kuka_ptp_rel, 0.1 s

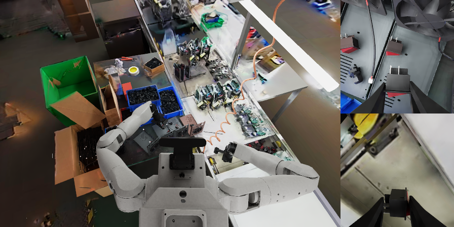R joints -43 -73 86 108 -21 -46 33, 373 -348 13, 0 6 -100, 94 -34 -2, 33. L joints 56 36 -74 -68 -1 -16 77, 616 136 85, -24 -37 -90, -76 65 -6, 31. Camera -175 23 1475, 55 3 -84, 3 -100 -2

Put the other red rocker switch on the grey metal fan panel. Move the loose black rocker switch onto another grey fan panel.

R: PTP_REL {A1 0.09, A2 -0.01, A3 -0.01, A4 0.00, A5 0.02, A6 0.01, A7 -0.02}
R: GRIP(0.0)
L: GRIP(0.0)
